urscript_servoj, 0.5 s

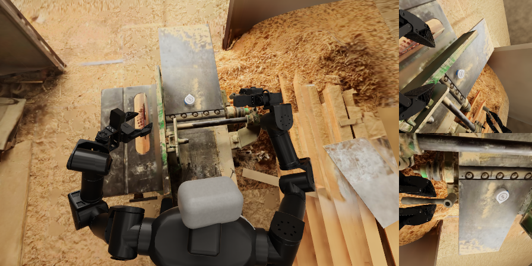R joints -50 -26 32 -88 39 15 78, 648 -145 151, 50 33 -80, 81 15 56, 14. L joints -7 39 27 -142 36 89 -31, 463 292 201, 71 -41 -57, -50 -86 0, 77. Camera 64 24 1174, 34 2 -94, 8 -100 1
servoj([-0.8674, -0.4602, 0.5506, -1.5361, 0.6795, 0.2582, 1.3557]) # right
rq_move(216) # right
servoj([-0.1205, 0.6774, 0.4688, -2.4730, 0.6350, 1.5594, -0.5489]) # left
rq_move(42) # left

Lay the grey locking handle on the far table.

servoj([-0.7836, -0.0191, 0.6195, -1.3718, 0.8216, 0.8708, 0.9692]) # right
rq_move(255) # right
rq_move(41) # left
